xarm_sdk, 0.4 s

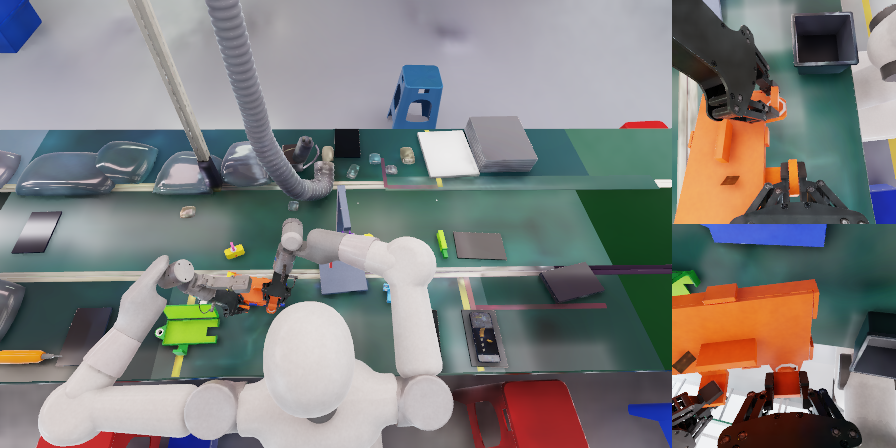R 313 148 176, -45 29 -85, -12 -96 -27, 25. L 293 232 193, -6 -54 -84, -100 6 3, 8. Camera -97 -16 1244, 55 -3 -84, -4 -100 2
right.set_servo_cartesian([312.5, 147.7, 176.0, -162.6, 27.5, 1.1])
right.set_gripper_position(302)
left.set_servo_cartesian([292.7, 231.8, 192.7, 178.1, -32.9, -92.3])
left.set_gripper_position(96)

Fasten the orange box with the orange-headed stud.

right.set_servo_cartesian([312.4, 142.6, 176.1, -163.6, 32.8, -17.9])
right.set_gripper_position(5)
left.set_servo_cartesian([292.7, 231.5, 192.9, 178.2, -32.8, -92.4])
left.set_gripper_position(0)
